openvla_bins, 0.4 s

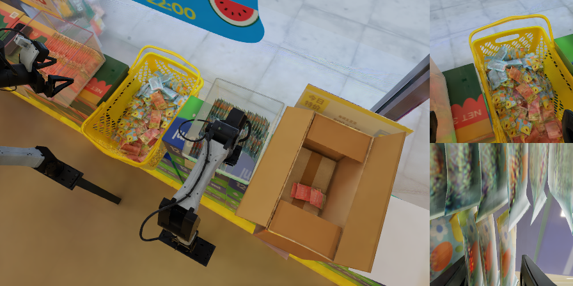R 32 49 953, 4 29 96, 93 35 -14, 39. L -465 -218 827, 60 -30 74, 67 69 -27, 96. Camera 1208, -1 -37 -93

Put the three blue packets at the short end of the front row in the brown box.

128 128 128 129 128 128 69 128 128 128 128 128 128 253
